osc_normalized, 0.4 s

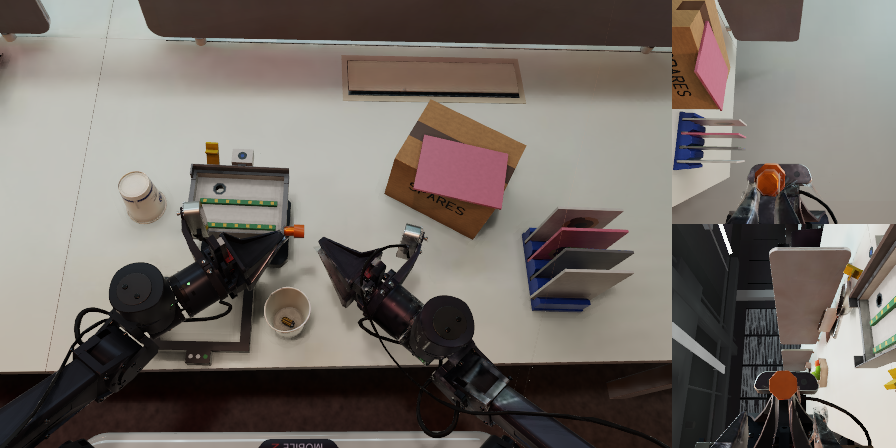R 276 -43 273, 69 72 -1, -1 -1 -100, 33. L 301 15 272, 57 -82 -1, 1 -1 100, 11. Camera 8 -11 957, 41 -6 -91, -2 -100 6

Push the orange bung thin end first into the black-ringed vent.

[-0.002, 0.002, 0.007, 0.000, 0.000, 0.000, 0.23, 0.001, 0.003, -0.001, 0.000, 0.000, 0.000, 0.89]
